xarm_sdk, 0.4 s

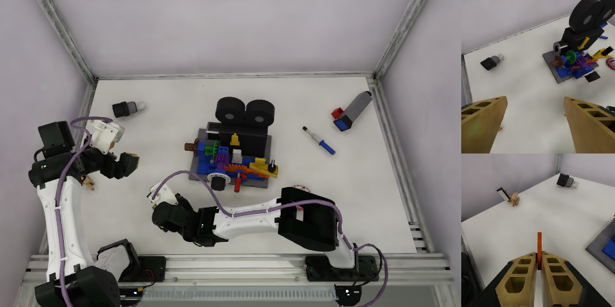R 166 216 107, 59 61 -53, 70 -71 -4, 4. L 263 301 243, 63 -38 -67, -52 -85 0, 80. Camera -159 -4 966, 49 2 -87, 0 -100 -2
right.set_servo_cartesian([166.0, 215.7, 106.9, -175.2, -57.8, 40.7])
right.set_gripper_position(41)
left.set_servo_cartesian([263.5, 300.9, 243.0, 180.0, -47.6, -31.3])
left.set_gripper_position(734)

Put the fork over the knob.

right.set_servo_cartesian([168.8, 182.0, 173.2, -167.5, -71.7, 36.3])
right.set_gripper_position(0)
left.set_servo_cartesian([245.2, 269.1, 261.0, 166.1, -46.0, -15.8])
left.set_gripper_position(622)
